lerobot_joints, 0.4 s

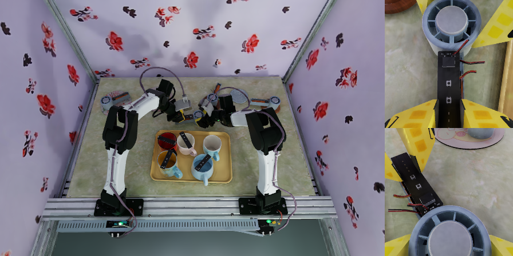R joints 18 123 68 11 -39 -30, 443 -47 44, 34 78 -53, 91 -40 -1, 59. L joints -22 127 97 -39 29 52, 433 43 59, 10 -57 -82, -98 -18 1, 19. Camera -168 2 960, 51 -1 -86, -1 -100 1
{"right_j1.pos": 18.4, "right_j2.pos": 122.9, "right_j3.pos": 68.3, "right_j4.pos": 11.2, "right_j5.pos": -39.2, "right_j6.pos": -30.1, "right_grip.pos": 63, "left_j1.pos": -21.6, "left_j2.pos": 127.4, "left_j3.pos": 97.4, "left_j4.pos": -39.5, "left_j5.pos": 29.2, "left_j6.pos": 52.5, "left_grip.pos": 21}

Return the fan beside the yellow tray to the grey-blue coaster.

{"right_j1.pos": 18.4, "right_j2.pos": 122.9, "right_j3.pos": 68.3, "right_j4.pos": 11.2, "right_j5.pos": -39.2, "right_j6.pos": -30.1, "right_grip.pos": 19, "left_j1.pos": -21.7, "left_j2.pos": 127.7, "left_j3.pos": 97.2, "left_j4.pos": -40.0, "left_j5.pos": 29.2, "left_j6.pos": 52.7, "left_grip.pos": 0}
